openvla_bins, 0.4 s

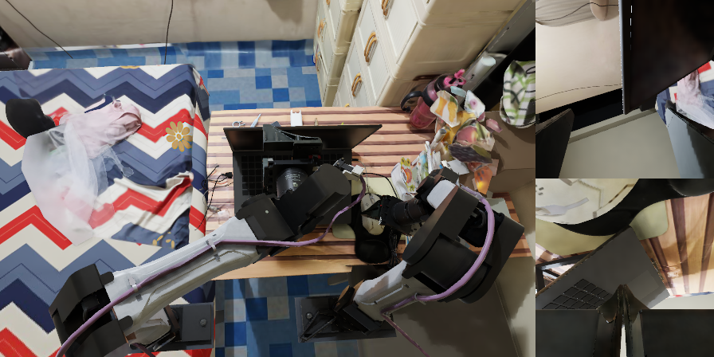R 271 98 844, -29 27 92, -34 87 -37, 0. L 4 -64 623, -4 -73 68, -2 68 73, 87. Camera 921, 0 -38 -93

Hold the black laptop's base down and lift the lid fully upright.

done
